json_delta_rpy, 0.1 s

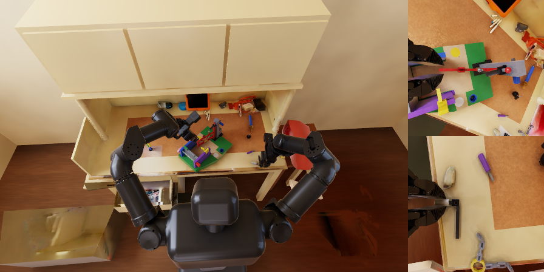R 418 -345 18, 7 -1 -100, -12 -99 0, 12. L 553 63 154, 25 -40 -88, -85 -53 0, 16. Camera -165 36 1249, 55 -2 -83, -5 -100 -1

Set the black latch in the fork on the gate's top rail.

{"right": {"position": {"x": -0.1, "y": 0.0, "z": 7.8}, "grip": 0.00}, "left": {"grip": 0.18}}
